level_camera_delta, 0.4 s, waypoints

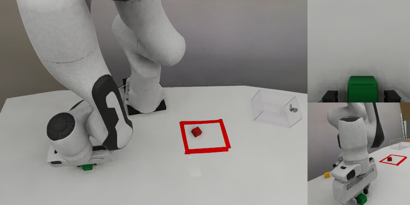R -199 703 223, 0 100 0, -99 0 -12, 49. Camera 728, 5 81 58, 100 -6 0

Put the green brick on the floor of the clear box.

R499501499500499500496
